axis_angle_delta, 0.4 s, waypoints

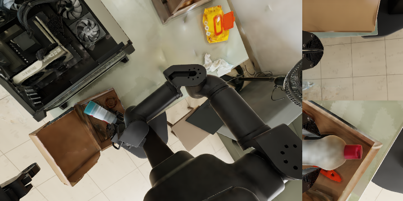R 205 116 41, 15 9 -99, -50 87 0, 63. L 238 429 234, 0 -1 -100, 6 100 -1, 0. Camera 361 21 870, -20 -15 -97, -48 -85 24

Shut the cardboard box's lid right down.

right position: 0.1 0.1 -0.1; rotation: -0.04 -0.60 0.80 0.4; gripper: 4.4
left position: 0.0 0.0 0.0
